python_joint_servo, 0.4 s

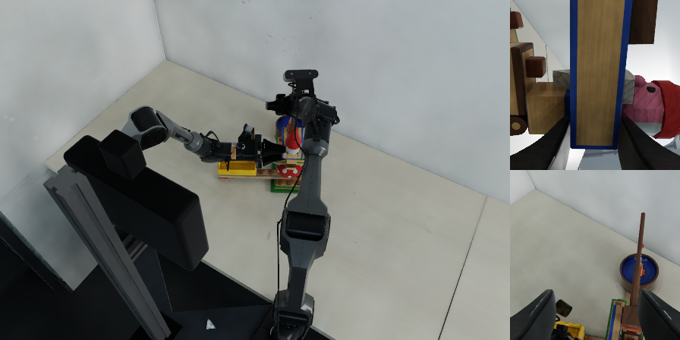R joints 22 98 -108 28 54 -21, 415 -38 385, 55 62 -57, 66 -73 -16, 57. L joints -26 116 -54 38 -64 -102, 390 -35 192, 49 -87 1, -13 -6 99, 31. Camera -346 -411 1176, 51 33 -79, 53 -85 -1
right.servo_j([0.388, 1.711, -1.880, 0.483, 0.941, -0.367])
right.gripper.move(0.057)
left.servo_j([-0.459, 2.029, -0.945, 0.670, -1.114, -1.776])
left.gripper.move(0.031)

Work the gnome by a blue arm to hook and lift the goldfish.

right.gripper.move(0.058)
left.servo_j([-0.491, 2.013, -0.911, 0.616, -1.108, -1.576])
left.gripper.move(0.025)
